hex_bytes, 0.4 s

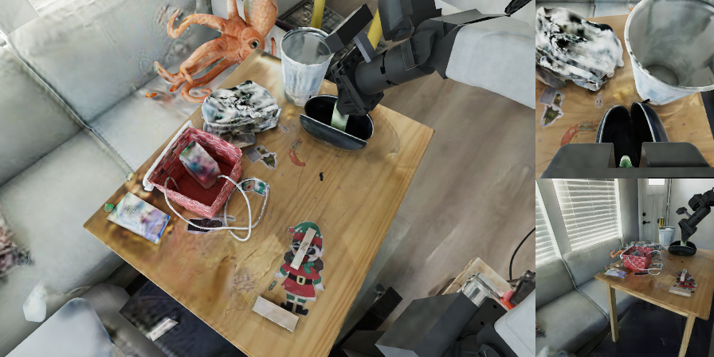R 153 458 384, -50 79 36, 61 3 79, 2. Camera 545, 1 89 45, 100 -1 0

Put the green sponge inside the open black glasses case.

79F8018767FE807804FFF
